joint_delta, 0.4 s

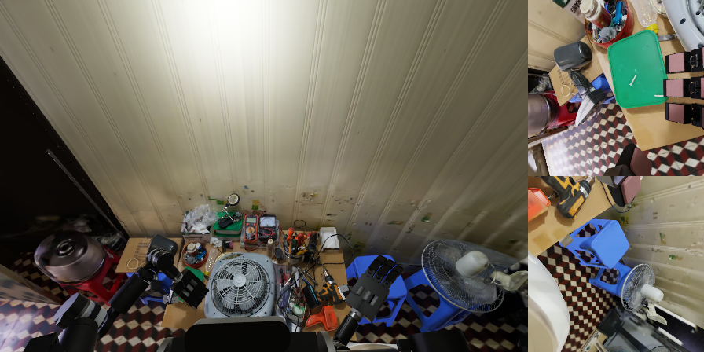R joints 95 -78 -132 -109 -91 86 63, 350 -470 397, 93 2 -37, 1 -100 -2, 117, tips -37 85 167, 68 210 227, 65 238 202, 64 257 170. L joints 34 70 144 65 93 92 88, 413 375 193, -63 42 -65, -46 48 75, 71, tips -25 -97 160, -15 -170 180, -22 -193 156, -21 -210 126. Camera -48 -41 1521, 69 -2 -73, -4 -100 -1

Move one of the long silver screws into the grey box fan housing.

Rt500500500i500500500m499500500r500500500 L485519512459493510512499t500500500i499501500m500501500r500501500
